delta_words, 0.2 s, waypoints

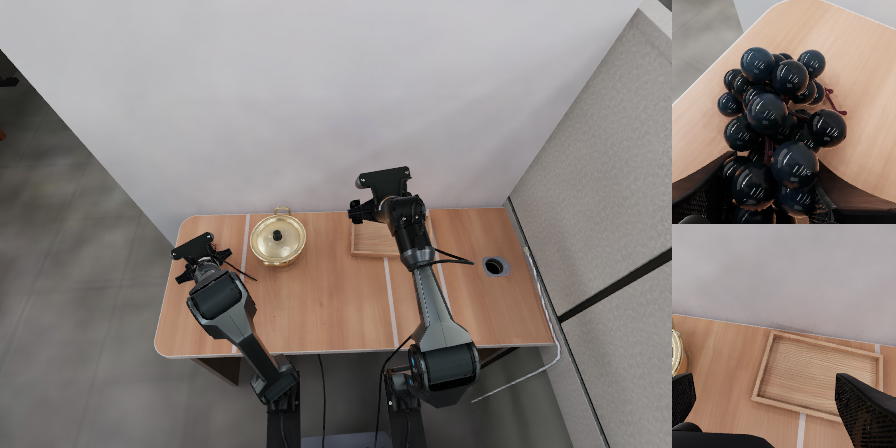R 98 690 503, -11 76 64, 98 -1 18, 94. L -402 955 485, -39 76 52, 81 1 59, 43. Camera 981, 0 84 55, 100 0 0

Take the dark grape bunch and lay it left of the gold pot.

R right 0 tipaway 0 open 1 L down 1 tipaway 0 close 43
